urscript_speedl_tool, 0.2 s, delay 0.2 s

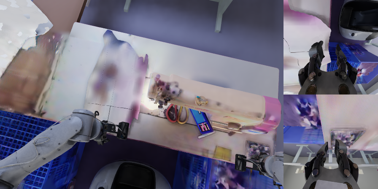R 584 882 -109, 21 98 -3, 18 0 98, 21. L -111 861 17, 26 96 -10, -12 -7 -99, 37. Camera 916, 5 97 24, 100 -5 0

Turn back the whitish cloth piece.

speedl(in_tool([0.007, 0.001, 0.017, 0.00, 0.00, 0.00]), a=5) # right
rq_move(211) # right
speedl(in_tool([-0.011, -0.002, 0.017, 0.01, -0.03, 0.01]), a=5) # left
rq_move(179) # left
